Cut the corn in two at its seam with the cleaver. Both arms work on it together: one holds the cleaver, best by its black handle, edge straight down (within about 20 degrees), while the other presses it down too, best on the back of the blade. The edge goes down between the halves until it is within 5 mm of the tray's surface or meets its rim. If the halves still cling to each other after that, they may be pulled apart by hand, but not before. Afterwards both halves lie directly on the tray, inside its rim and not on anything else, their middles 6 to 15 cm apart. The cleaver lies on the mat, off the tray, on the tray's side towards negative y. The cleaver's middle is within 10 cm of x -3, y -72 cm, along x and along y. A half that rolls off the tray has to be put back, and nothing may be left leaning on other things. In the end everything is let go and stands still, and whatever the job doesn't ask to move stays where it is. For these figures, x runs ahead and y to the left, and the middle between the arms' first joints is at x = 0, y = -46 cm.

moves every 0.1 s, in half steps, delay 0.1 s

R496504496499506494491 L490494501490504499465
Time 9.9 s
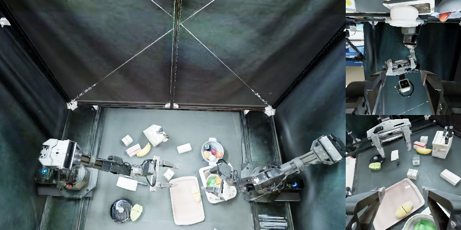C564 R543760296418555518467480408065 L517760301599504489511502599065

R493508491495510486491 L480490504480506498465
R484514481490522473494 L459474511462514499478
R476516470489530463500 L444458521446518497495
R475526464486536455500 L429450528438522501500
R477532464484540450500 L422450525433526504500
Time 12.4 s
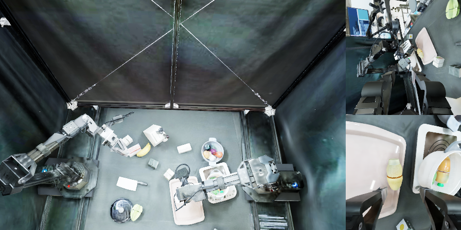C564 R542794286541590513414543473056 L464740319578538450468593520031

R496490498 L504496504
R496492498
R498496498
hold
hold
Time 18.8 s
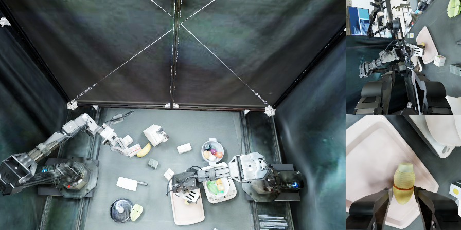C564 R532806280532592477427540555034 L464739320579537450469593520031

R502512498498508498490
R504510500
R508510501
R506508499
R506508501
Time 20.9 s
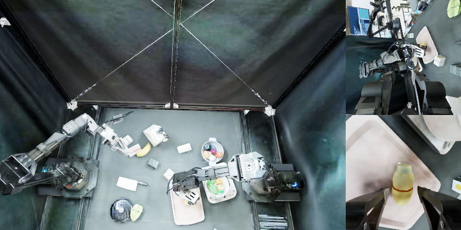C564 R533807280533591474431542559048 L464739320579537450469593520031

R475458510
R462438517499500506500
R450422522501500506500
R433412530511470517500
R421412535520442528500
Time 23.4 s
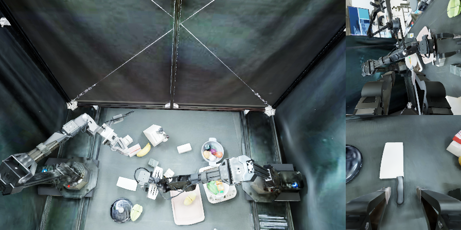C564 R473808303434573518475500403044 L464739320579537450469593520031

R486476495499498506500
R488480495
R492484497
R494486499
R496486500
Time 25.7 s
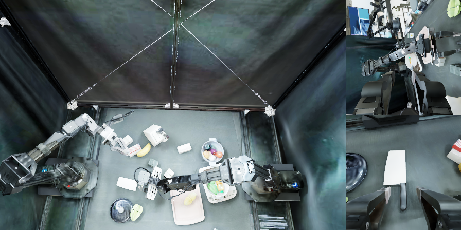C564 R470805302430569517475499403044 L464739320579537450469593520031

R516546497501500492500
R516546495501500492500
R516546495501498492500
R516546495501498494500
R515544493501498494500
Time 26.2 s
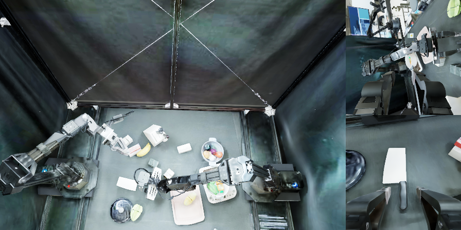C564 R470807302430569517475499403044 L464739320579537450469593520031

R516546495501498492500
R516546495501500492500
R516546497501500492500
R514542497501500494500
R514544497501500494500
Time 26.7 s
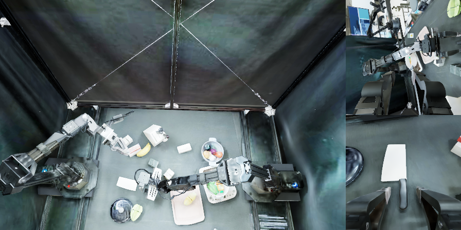C564 R471810302430569518475499403044 L464739320579537450469593520031

R515544493501498494500
R514544495501498492500
R500500500500500500500
hold
hold
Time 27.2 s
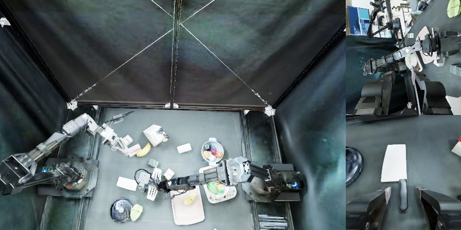C564 R470810302429568517475499403044 L464739320579537450469593520031

hold
R504504496500500500489
R507504493500500500489
R508504495500500498460
R508506495500498498465
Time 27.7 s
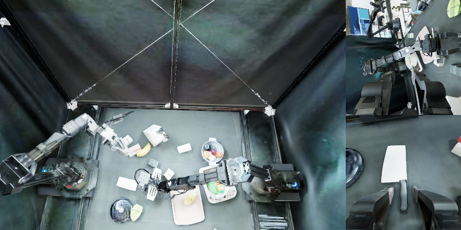C564 R470810302429568518475498403027 L464739320579537450469593520031

R508508495500498498480
R508506497500498498486
R508506497500500498486
R508506497500500498486
R510488495
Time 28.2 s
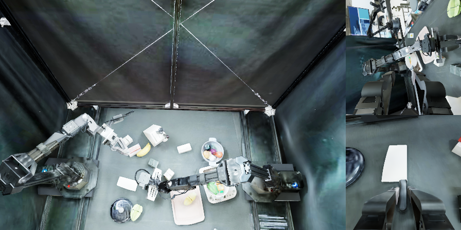C564 R470810302429568517475498403014 L464739320579537450469593520031

R515472493
R532436483503506506490
R546410476507512513490
R570402460510514519490
R587406449514514521490
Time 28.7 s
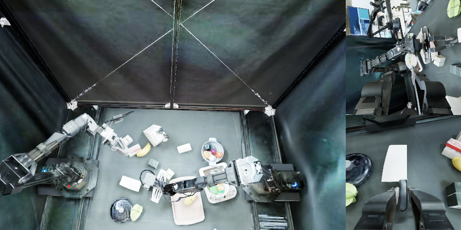C564 R477799298427565522469498405014 L464739320579537450469593520031

R601424440516514521490 L511510487
R608436439516516521490 L520522472
R614452435516518521490 L543542439
R618462434516520521490 L559560417
R614474437516518521490 L573572398
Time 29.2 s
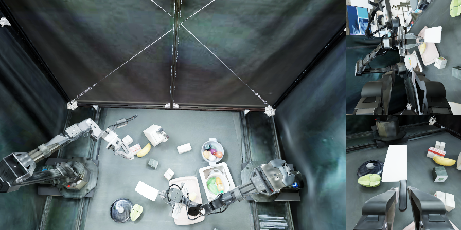C564 R500782283421549537457499410014 L470743314579537451469593520031

R609484441514518519490 L579580392
R582492459513516515490 L577582396
R561498471511512511490 L573580402
R531506493508508505490 L554562428498496504500
R514514505506504499490 L536546449498496504500
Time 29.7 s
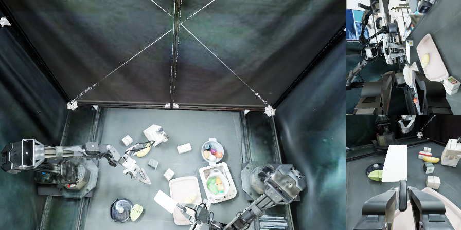C564 R519776271419535548448498414014 L487759291579537450470593522031

R503516508506502497490 L518528477
R501514508 L505512488
R501514508 L500506498
R501514508 L498504500
R499512506 L496504498
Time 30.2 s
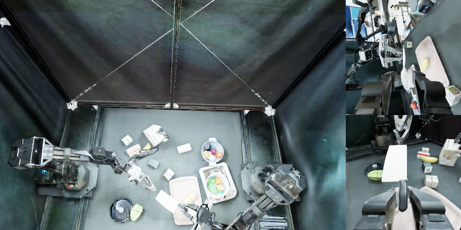C564 R520777271420535549448499415014 L491763287579537452468593519031

R500510502 L496502498
R498504502
L496502498
hold
hold
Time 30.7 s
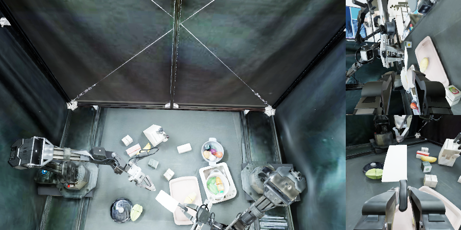C564 R520778272420535550447501415014 L490764287579538452468593520031

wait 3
L515506493500502500495
L529514490500502500495
L544520482
L556516479498502498500
L554512476
L550512480
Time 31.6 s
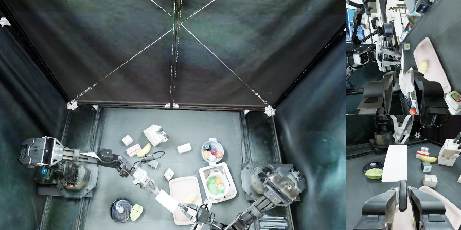C564 R520778272420535550447501415014 L496769283578539450468592521027

L533502487
L520496496
L512494501
L512490503
L512490503
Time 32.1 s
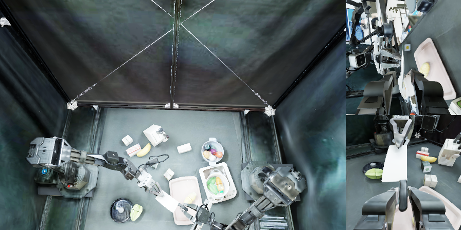C564 R520778272420535550447501415014 L500771281577538450468592521027

L510492503
L508494503
L504496502
L504498500
L502500500
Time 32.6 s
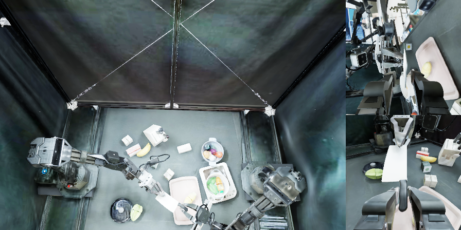C564 R520778272420535550447501415014 L501770281578538450469593521027

hold
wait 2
L498500500500500500473
L500500502500500500473
L500500502500500500487
hold
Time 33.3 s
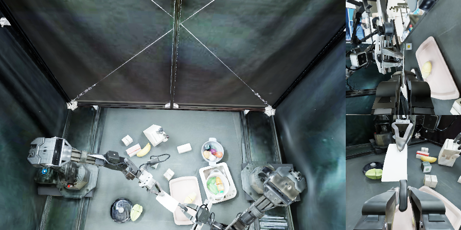C564 R520778272420535550447501415014 L501770281578538450469593521002

hold
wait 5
R502500500500500500516 L498502500511504491499
R502500500500500500516 L496504500522508482499
R500498500500500500513 L492508497543514466499
L488516499560520455499
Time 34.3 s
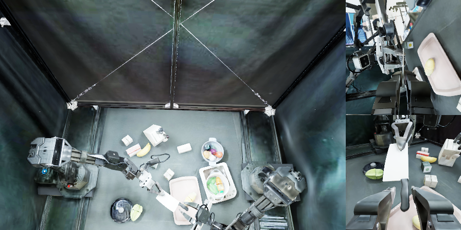C564 R520778272420535550447501415028 L502769282580535451479592532001

L486520497571524446499
L486524499575526440499
L490526503577526438499
L490526505579528438499
L493522507575526442499
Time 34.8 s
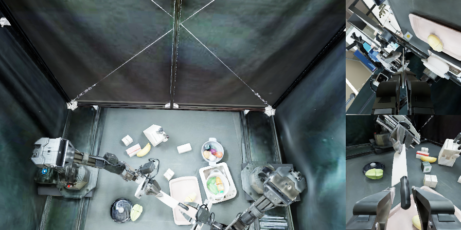C564 R520778272420535550447501415029 L500772282584525452529555578001

L495520514569524446499
L497518516552516460499
L497514512537512471499
L496512506519506486499
L494510503508502497499
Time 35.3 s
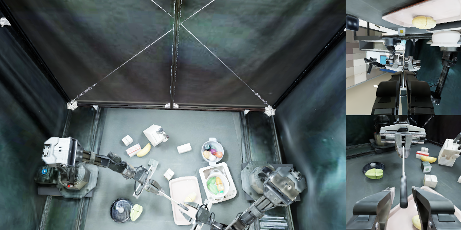C564 R520778272420535550447501415029 L501774283584516448553502585001

L494508503
L494510503
L492510501
L494510503
L496506502
L498504502
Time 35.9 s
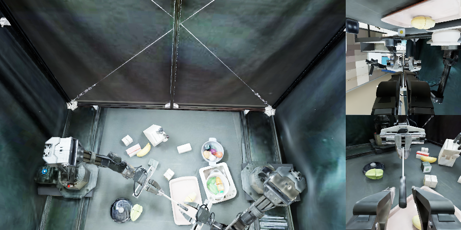C564 R520778272420535550447501415029 L500775284584517448553499585001

hold
hold
hold
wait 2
R502502500500500500471
R502502500500500500471
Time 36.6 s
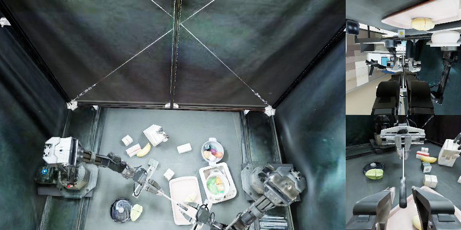C564 R520778272420535550447501415022 L500775284584517448553500585001

R500502502500500500484
R500500500500500500489
R500500500500500500489
R500502498500500500489
L500500500500500500521
L498500500500500500521
L492498503500500500523
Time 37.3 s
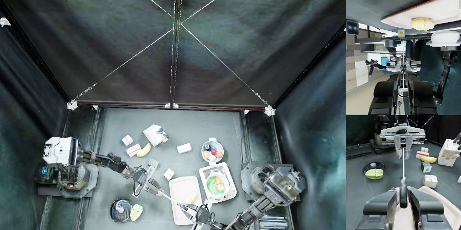C564 R520778272420535550447501415012 L500775284584517448553500585013

L485496507500500500511
R506500497 L481492512500500498510
R515502493 L476490518498500498506
R529502484 L481492508499496506523
R544502480 L488492501501490514520
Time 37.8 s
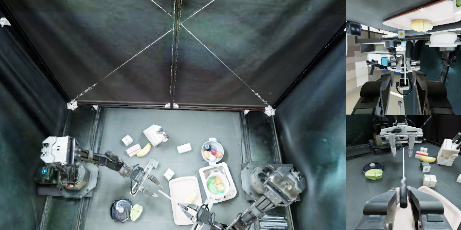C564 R521778272421534550446500416012 L497775286584518449552500585038

R556504479496504496490 L506498482502488526511
R564506483495510494490 L519500465503490536500
R565510491493514491490 L534500459505484541500
R568516498493518489490 L542496457509478541500
R566522506493518487490 L546498458509470539500
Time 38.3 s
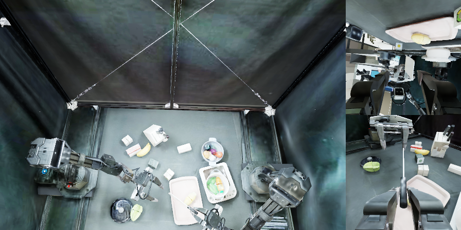C564 R532779268426539554441500419012 L498777283581541459541511591053

R563526509493518487490 L548494460509466537500
R551534512493518489490 L549496462509458535500
R543540512493516489490 L551502464511450533500
R529538509495512492490 L551504464514444523500
R517536507499508492490 L553502468517440517500
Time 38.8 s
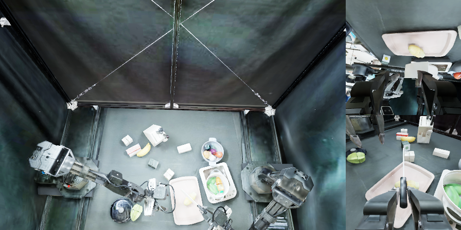C564 R543785270437548561430499428012 L507779275573567488505513599053

R510524503501504494490 L556504475519434510500
R506516502 L556506479518426504500
R504510500 L551508488516424495500
R502508500 L549506494517424489500
R502506498 L536502501515440487500
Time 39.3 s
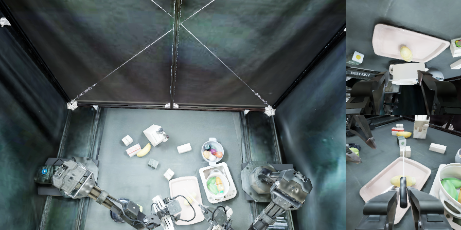C564 R545788270440550562428500430012 L517784271562571534451501587053

R500506500 L526496504511454487500
R500504500 L518488502507476491500
R500502498 L514482499505490492500
L510482495501498494500
L510482497501500494500
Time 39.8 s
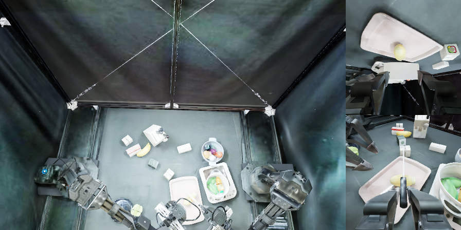C564 R545789270440550562428501430012 L520787272553566553431497572053

L508480495501500494500
L508480495501500494500
L506484495
L504490496
L500494496
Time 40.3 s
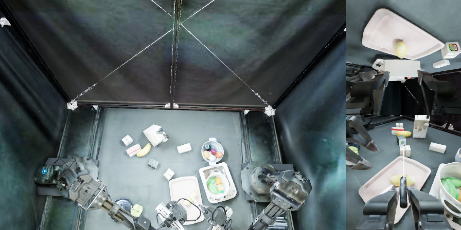C564 R545789270440550562428501430012 L521785272554565553431498572053

hold
L502496498
L502496502
hold
hold
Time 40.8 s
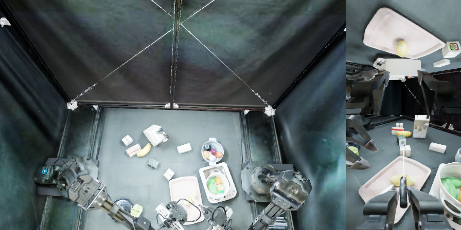C564 R545789270440550562428501430012 L521785272554565553431499572053

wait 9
R498506500
R500510502
R498512502
R498514500
R500510500
R500504502
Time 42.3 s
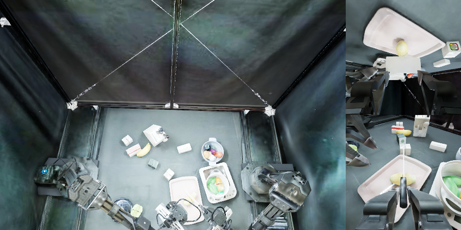C564 R545791270440550563428501430012 L521785272554565553431499572053

hold
hold
hold
hold
hold
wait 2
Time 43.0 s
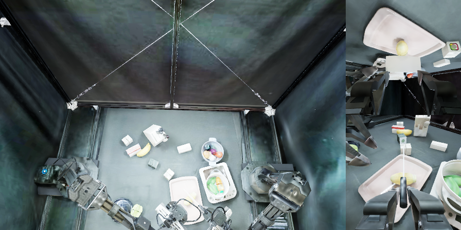C564 R545791270440550562428501430012 L521785272554565553431499572053

hold
R502502504
R504500504
R504500504
R504500504
R502498502
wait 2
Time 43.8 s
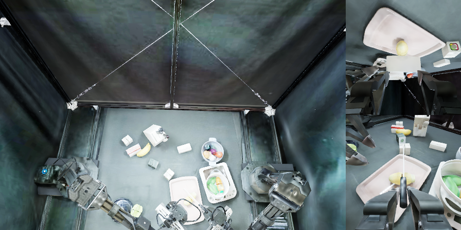C564 R545791271440550562428501430012 L521785272554565553431499572053

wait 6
R498500498498500502490
R496502496
R498506496
R498508496
R500512496
R500514498500498498490
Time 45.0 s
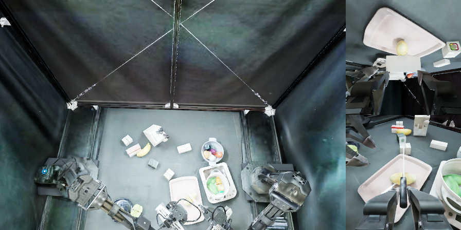C564 R545791270440550562428499431012 L521785272554565553431499572053

R500516496
R500518500
R500514500
R500500500500500500490
hold
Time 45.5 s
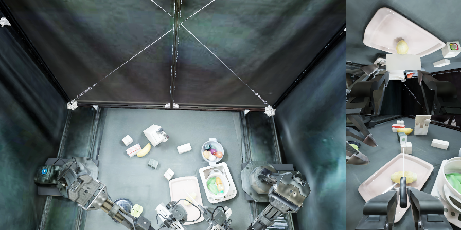C564 R545792270439550561429498430012 L521785272554565553431499572053

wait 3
R500502498
hold
R498502496500498502490
R496502496
R496504496
R496504496500498500490
R496504496
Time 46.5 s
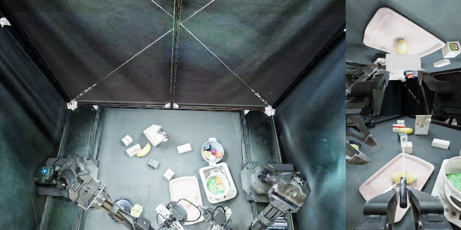C564 R544792270439551561429498430012 L521785272554565553431499572053

R496506496
R496506496500498500490
R496508496
R496506496
R498506498
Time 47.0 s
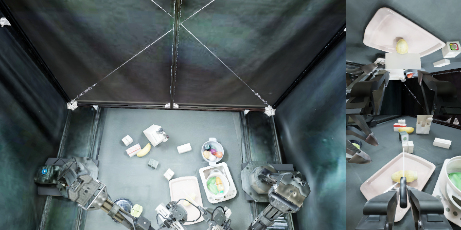C564 R544793269438551560429497429012 L521785272554565553431499572053

R498506498
R498504498
R498504498
hold
R498500496
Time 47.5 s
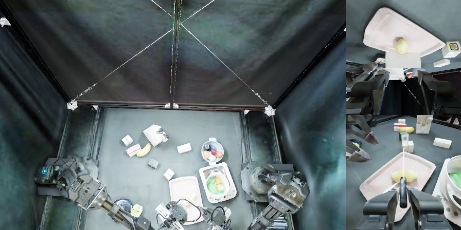C564 R544793269438551560430498429012 L521785272554565553431499572053

hold
hold
hold
hold
hold
hold
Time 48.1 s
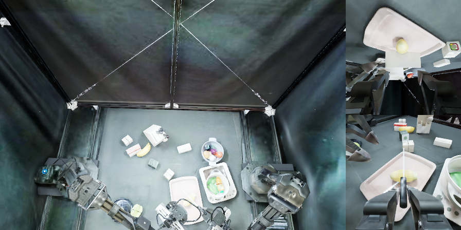C564 R544794269438551560430498429012 L521785272554565553431499572053

hold
L507500509
L517500515
L530502531
L538504543
L544512548
L542518548
L540526544
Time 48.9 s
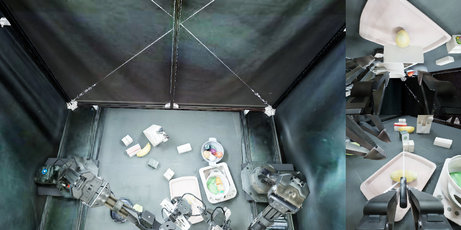C564 R544794269438551560430498429012 L528784277555565553431500572053

L541530542
L531534533
L522536524
L509536511
L502538504
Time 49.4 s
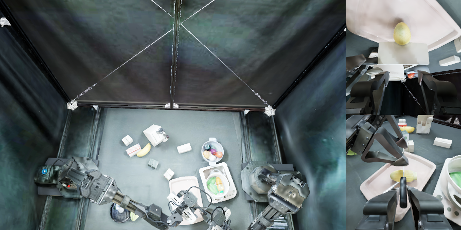C564 R544794269438551560430498429012 L534788283555565553431500572053

R500508500 L498540504
R500518500 L493546507
R500522500 L491552507
R502526502 L490554503
R502528500 L488554505
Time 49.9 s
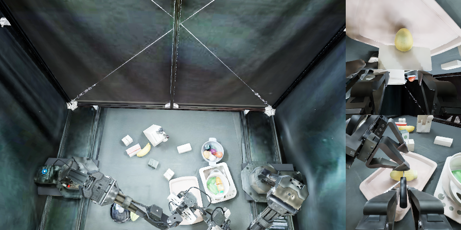C564 R544796269438551560429497429012 L534793283556564553431501572053

R502526502 L486556503
R502526502 L484560503501500506500
R502526504 L484564505501500506500
R502518504 L484556505501500506500
R502508504 L482552502501498508500
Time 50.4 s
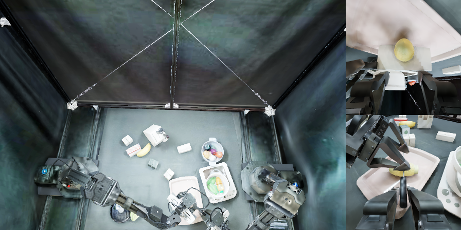C564 R544800268438551559430497429012 L534797283557563552431503572053

R502506504 L482548504501498510500
R504506504 L482548502501498510500
R503506506 L482548504501498510500
R504506504 L482548504501498510500
R501506506 L482546504501498510500
R502506502 L481544506501498508500
R504506504 L482548504501498510500
R503506506 L482546504501498510500
R502506504 L482548504499498510500
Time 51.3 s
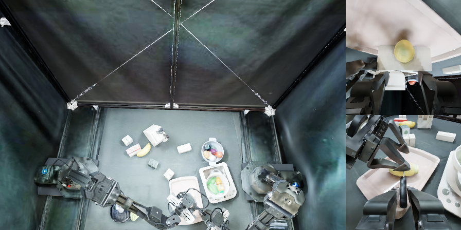C564 R544800268438550560430497429012 L534798283558562553431502573053

R502508504 L478558504501498510500
R503508506 L474566502499498510500
R502508504 L472570500499498510500
R502508504 L470576499499498512500
R504506504 L470574499499498512500
R504508504 L470572501499498514500
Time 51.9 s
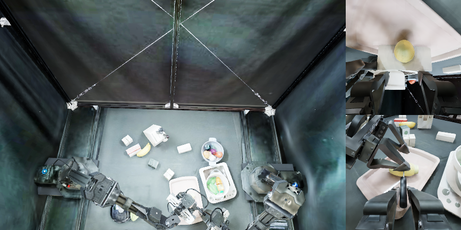C564 R544800268437550560430497429012 L534798283559560553431503573053

R502506504 L470574499499498514500
R504506504 L470572499499498514500
R504506504 L470572501497498514500
R504506504 L470572501497498514500
R504506504 L470572501497496514500
R504506504 L470574501499496514500
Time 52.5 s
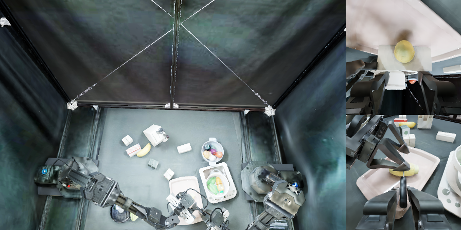C564 R544801268437550560430497429012 L534798283560560553432503573053

R502506504 L470572501499496514500
R504502504 L484526499499498514500
R502498504 L498478500499496516500
R504500504 L496472500497496514500
R502500504 L496466498498496506500
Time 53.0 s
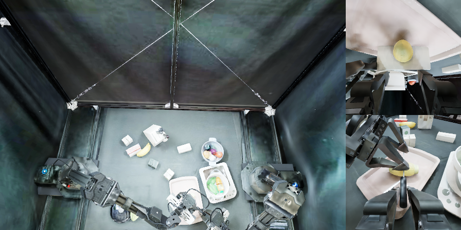C564 R544800268437550560430497429012 L534797283556564553431499573054

R502500504 L489468489
R504502504 L483466483
L474486474
L467504467
L472536476
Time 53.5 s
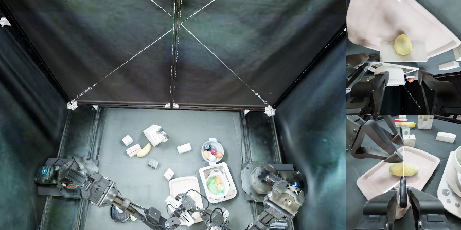C564 R544800268437550560430497429012 L531793280554565553430500572054

R501500506 L483556489
R502500504 L494566503
R502502504 L499576514
R504500504 L504566518
R504502504 L506560523
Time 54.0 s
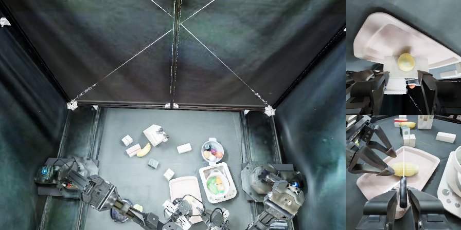C564 R544800268437550560430497429012 L529801277556564552431502572054

R504502504 L502546522
R502500504 L500528518
R502500504 L499518512
R502500504 L497518512
L497516510
